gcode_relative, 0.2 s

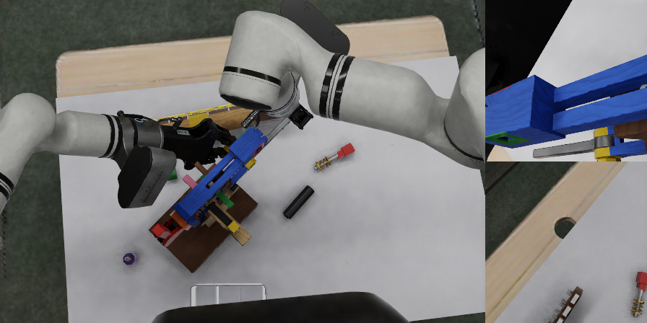R 380 -84 215, 16 -21 -97, -77 -64 1, 21. L 337 19 175, 0 -74 -67, -51 58 -64, 20. Camera 147 14 1018, 19 -2 -98, -11 -99 0

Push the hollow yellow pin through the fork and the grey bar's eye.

T1 G91 G1 X0.7 Y-0.6 Z0.9 A0.0 B0.0 C0.0 S21.8
T2 G91 G1 X0.0 Y0.0 Z0.0 A0.0 B0.0 C0.0 S0.0
